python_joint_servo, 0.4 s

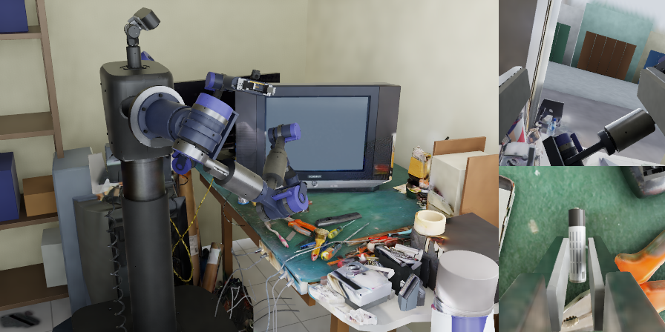R joints 144 -92 -125 -72 13 106 58, 507 -53 49, 33 -6 -94, -16 -99 0, 11. L joints 50 104 -65 -115 -53 60 0, 337 -94 525, 0 -99 14, -96 4 26, 64. Camera -344 -1654 876, 35 87 -34, 93 -38 0
right.servo_j([2.514, -1.610, -2.187, -1.255, 0.228, 1.853, 1.013])
right.gripper.move(0.011)
left.servo_j([0.877, 1.820, -1.141, -2.000, -0.927, 1.051, 0.002])
left.gripper.move(0.064)

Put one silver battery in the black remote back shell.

right.servo_j([2.525, -1.607, -2.139, -1.224, 0.224, 1.858, 0.949])
right.gripper.move(0.006)
left.servo_j([0.872, 1.825, -1.139, -2.003, -0.918, 1.054, -0.011])
